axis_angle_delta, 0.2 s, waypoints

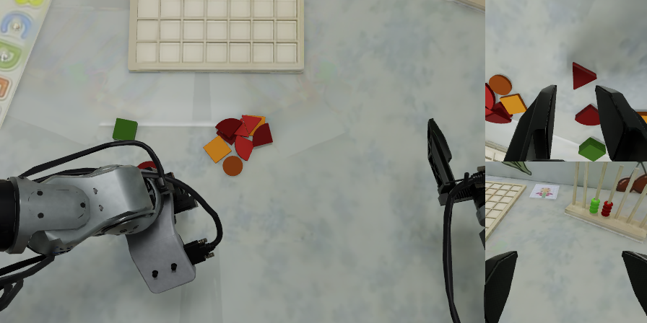R 275 -232 110, 93 19 -32, 20 -98 -1, 82. L 183 97 37, 3 -12 -99, -36 92 -12, 30. Camera 151 5 686, 13 1 -99, 3 -100 0

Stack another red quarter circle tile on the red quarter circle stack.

right position: 0.0 0.0 0.0; rotation: 0.16 0.22 -0.96 0.1
left position: 1.8 -0.9 0.9; rotation: 0.04 0.00 -1.00 12.1; gripper: 3.0
